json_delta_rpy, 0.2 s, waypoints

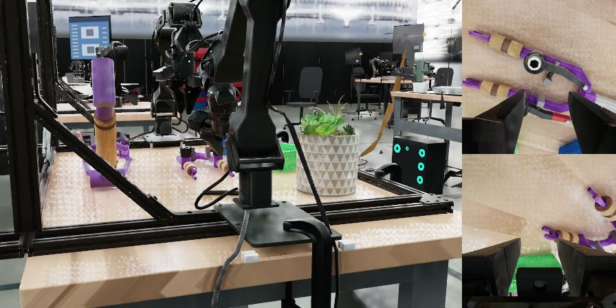R 44 -161 70, 25 54 -80, -65 71 27, 39. L -14 37 162, 0 0 -100, -30 95 0, 35. Camera -283 -1223 269, 30 94 -17, 95 -30 0

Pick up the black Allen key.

{"right": {"position": {"x": -4.5, "y": -11.5, "z": -3.7}, "rotation": {"roll": -2.5, "pitch": 3.4, "yaw": -6.4}}, "left": {"position": {"x": 0.0, "y": -0.1, "z": 1.2}, "rotation": {"roll": 0.0, "pitch": 0.1, "yaw": 14.2}}}
